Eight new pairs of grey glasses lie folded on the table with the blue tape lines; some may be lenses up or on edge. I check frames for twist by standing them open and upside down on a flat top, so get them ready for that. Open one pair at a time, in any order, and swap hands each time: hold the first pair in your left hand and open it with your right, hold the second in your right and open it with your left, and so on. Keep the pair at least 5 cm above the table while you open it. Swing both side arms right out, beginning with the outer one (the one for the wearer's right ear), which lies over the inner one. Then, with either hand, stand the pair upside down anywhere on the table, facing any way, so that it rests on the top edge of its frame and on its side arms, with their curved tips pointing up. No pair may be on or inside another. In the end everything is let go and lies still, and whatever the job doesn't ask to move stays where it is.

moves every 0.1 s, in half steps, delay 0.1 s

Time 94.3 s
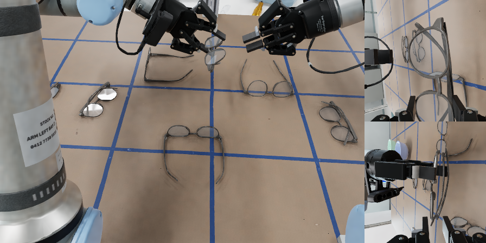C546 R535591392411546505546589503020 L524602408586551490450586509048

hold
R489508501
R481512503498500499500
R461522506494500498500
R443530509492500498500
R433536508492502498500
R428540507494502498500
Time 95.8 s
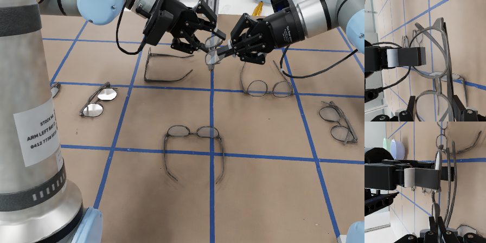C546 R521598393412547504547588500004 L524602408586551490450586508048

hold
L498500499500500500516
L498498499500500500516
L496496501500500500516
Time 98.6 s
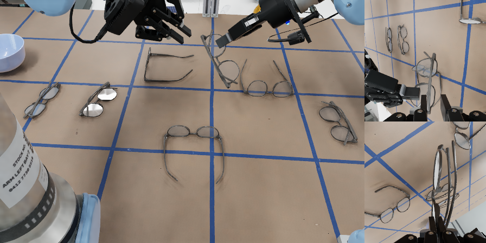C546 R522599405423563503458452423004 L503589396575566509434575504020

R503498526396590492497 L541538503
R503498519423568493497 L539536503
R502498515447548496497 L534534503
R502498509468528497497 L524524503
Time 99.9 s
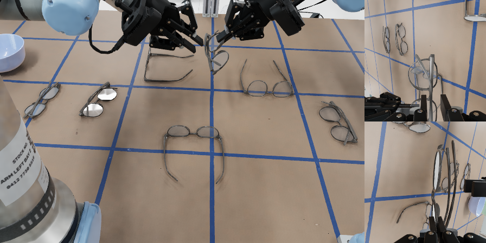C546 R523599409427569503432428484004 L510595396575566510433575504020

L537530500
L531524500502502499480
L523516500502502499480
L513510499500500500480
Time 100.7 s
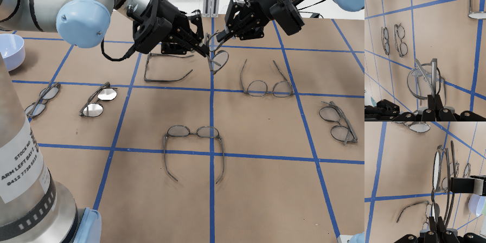C546 R523599409427569503432429483004 L515599396575566509434575506003

R500498500529472500497 L480470498471520506500
R500498500542462499497 L473458501460528510497
R500498500548454499497 L466448501452532509497
R500500500554448499497 L464444502445536510497
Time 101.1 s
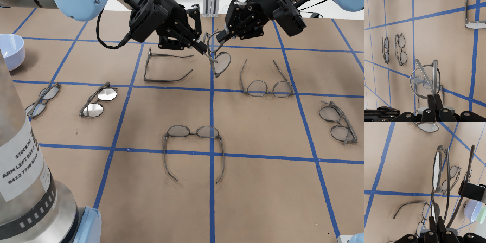C546 R523599409427569503434432468004 L513596396573568496432573503003

R499500498559444498497 L463442504442538508497
R499500498557446497497 L467444505444536507497
R499500498554448499497 L469448508446534506497
R499500498544458500496 L477458508457528505497
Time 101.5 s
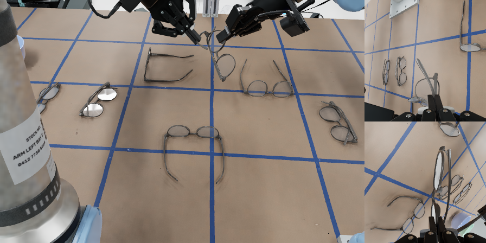C546 R523599410427569503444443440004 L509591396568567469429570496003

R499500498535466500497 L481468507466522503497
R499500498523478500496 L488478507477514502497
R499500498513486499496 L495486505487508501497
R499500498506492500496 L496492505494504500517
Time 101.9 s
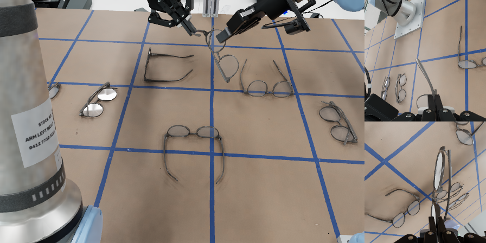C546 R523599410427569503454455424004 L507587397563562452427568492003

L499494504498502499517
R499500498496504501496 L492490512500500500517
R499500498489510501496 L485486523504500499517
R499500498475524501497 L466482538507498498509
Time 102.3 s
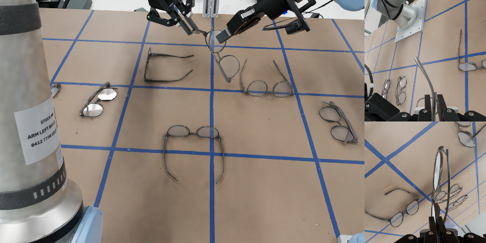C546 R523599410427569503455456422004 L506586397562561450427568492015

R499500498464534502497 L447480554511498497500
R499500498448548502497 L435492561516496496500
R499500498437560503497 L428506563520496495500
R501500498427568502497 L445524547525492492500
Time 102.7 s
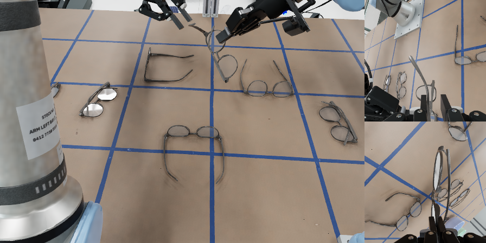C546 R523599409427568503446445436004 L501584402563562453428569494020

R500500500420574503497 L462538531530488490500
R500500500418576504497 L501542504530486490500
R500500500418578504497 L532540484529486487500
R500500500424572504497 L561534476520492489500
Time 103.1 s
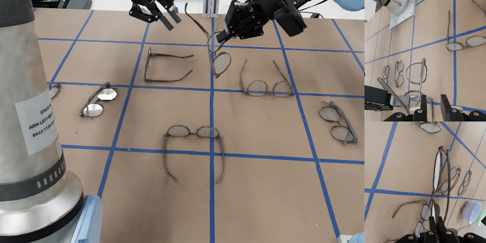C546 R523599409427568502433430474004 L497588407567564463430572499020

R500500500429566503497 L580530473511496489500
R500500500443554503497 L579524479504502493500
R500500500454542502497 L572520487498506493500
R500500500470528502497 L550514493497506497500
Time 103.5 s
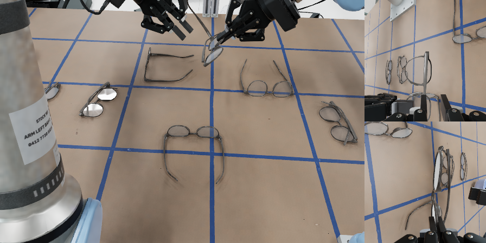C546 R523599409427568503433428514004 L505592404570564468433575502020

R500500500481516501497 L532510497
R500500500491510502497 L518502501
R500500500496504501497 L510500501
L504498501
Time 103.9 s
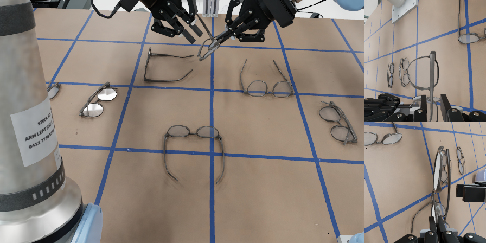C546 R523599409427568503435429527004 L510594403570563466434575502020

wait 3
L490490507
L480480513
L456460523
L433442533
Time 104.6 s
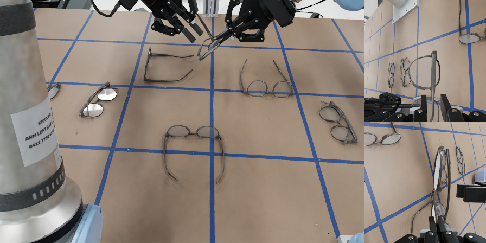C546 R522599409427568503435429528004 L509593404570562465434575502020

L413424542
L399410548
R498500499502498499497 L397406548
R498500499504494499497 L398406544498498499500
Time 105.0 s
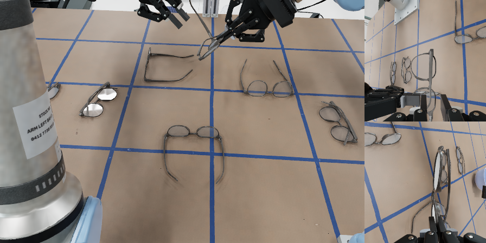C546 R523599409427568503435429528004 L500585408570562465434575502020

R494496498521476498497 L401406534491498502500
R492492498538456496497 L404408525484496504500
R487488496562430495497 L402406516476496506500
R485484496580410496497 L402402510469496508500
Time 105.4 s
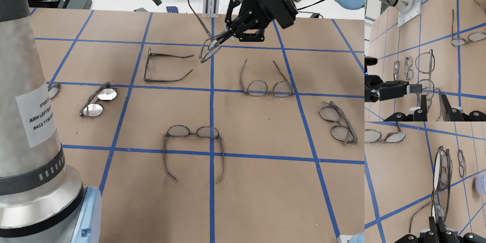C546 R522599409427568501433428517004 L488574413570562464434575499020

R481482495590396496497 L411412506471496508500
R481480495596386498497 L422422505473496507500
R481482495588394498497 L451450499480496505500
R483484495579404499497 L477474494486498504500
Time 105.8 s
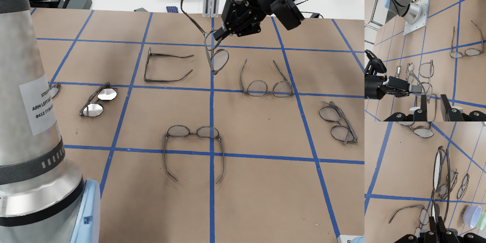C546 R520597408429570496435432465004 L477563414569559458431572489020

R487488496558432502497 L517512478493498502500
R490492497539454501497 L548540464
R494494500523474500497 L580568446
R496496501512486501497 L602584431
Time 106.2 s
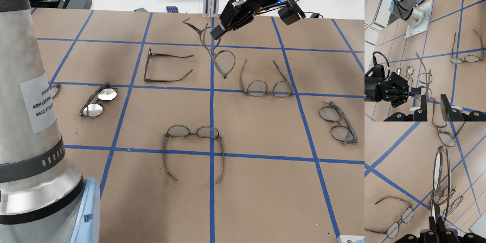C546 R519595408430571493452446430004 L478563412568558456431571485020

R498496501506492500497 L610592427
L612594426
L593576437
L572560450
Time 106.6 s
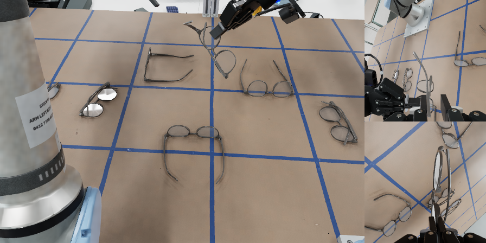C546 R519595408431571492455449427004 L490574404568558456431571485020

L547538465
L529522479
L516510488
L508504494
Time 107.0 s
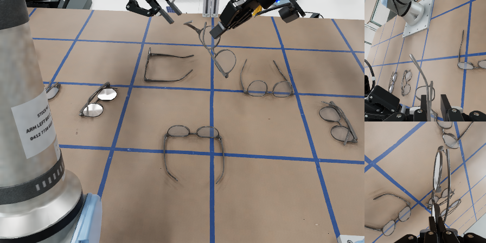C546 R519595408431572492456449426004 L497580399568558456431571485020

hold
hold
hold
L497498503
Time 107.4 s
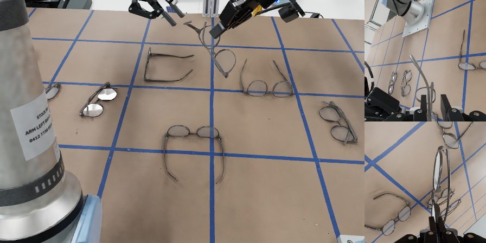C546 R518595408431572492456449426004 L498580398569558456431571485020

L497498503
L497498503
L497498503
L498500501
L498500501
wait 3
L502498501496502499500
L504496501494504498500
L514502496492506500500
L524508488490506499500
L529514485492506500500
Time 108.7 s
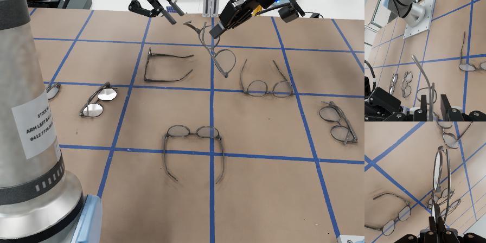C546 R518595408431572492456449426004 L498579399568557454431571485020

L530518481494504498500
L525514486498502499480
L517512490498500499480
L510508493500500500480
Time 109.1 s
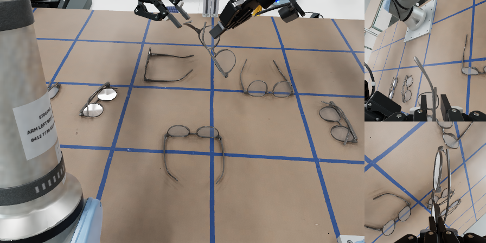C546 R518595408431572492456449426004 L501581397568556452431570485020

L505506495
R500500500502498501497 L503502497498502499490
R500500500504496501497 L502498499496504501500
R500500500506494502497 L501496498494504500500
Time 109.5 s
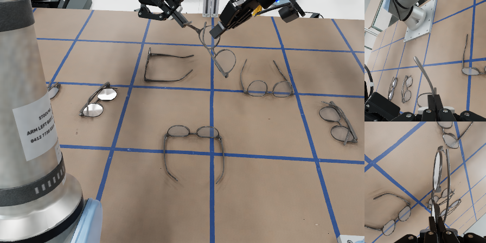C546 R518595408431572492456449426004 L502582396567556452431570484003

R500500500506492502497 L500496500492506500500
R500502500506494500497 L500498500494504500497
L500498500494504500497
L500498500496502499517
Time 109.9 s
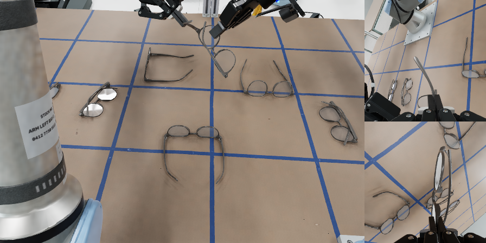C546 R518595408430571492458451424004 L502581396567554449430570484003

L500498500498502499517
R501502498496504499496 L492494508500500500517
R501502498490510499496 L485490517504500499517
R501500498476524497497 L465490536509498498509
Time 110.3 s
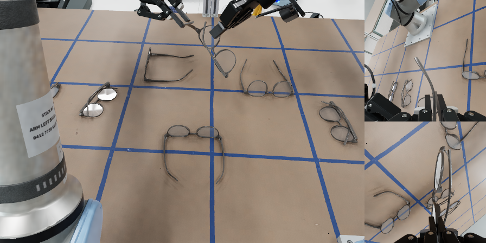C546 R519595408431572492458451423004 L502581397566554448430570484015

R500500500464536496497 L447492549511498497500
R500500500450552494497 L434506556516496496500
R500500500440562493497 L428518557519494493500
R499498502431572493497 L445534541525490492500
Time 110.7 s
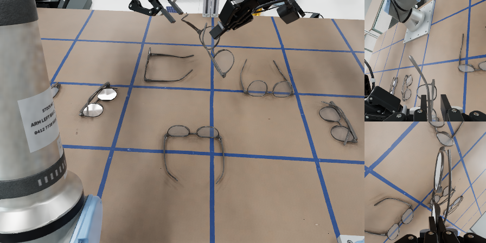C546 R519595408431572492448442437004 L496580402567555451431571486020

R499498502426578492497 L466548524528486489500
R499498502424580491497 L504548499528484489500
R499498502422580490497 L537542479529482487500
R499498502427574492497 L564534472520488489500
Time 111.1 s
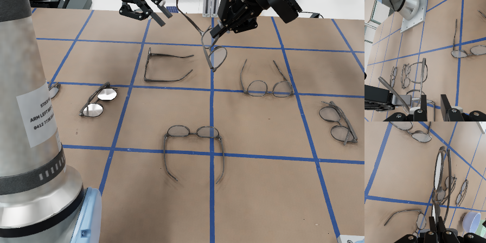C546 R519595408431572492432431476004 L492585405572557461435575491020

R498498499433570494497 L583528471511494489500
R498500499446556493497 L583520478503500490500
R498498499457544496497 L575518486498504493500
R498500499472528496497 L554512492495506495500
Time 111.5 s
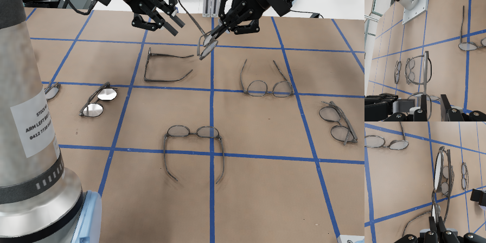C546 R519595408431572492428432516004 L500588403576556467438579493020

R498500499484516498497 L535510495495504496500
R498500499492508500497 L521506500
R498498499496504499497 L511502499
L506502500
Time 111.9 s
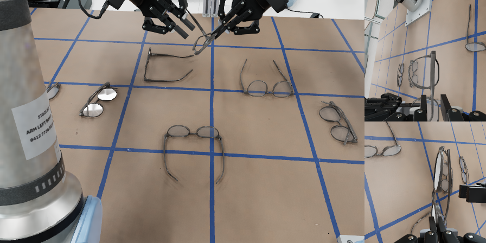C546 R519595408431572492430435529004 L505589402576554464440579493020

L504502499
hold
hold
L512508495
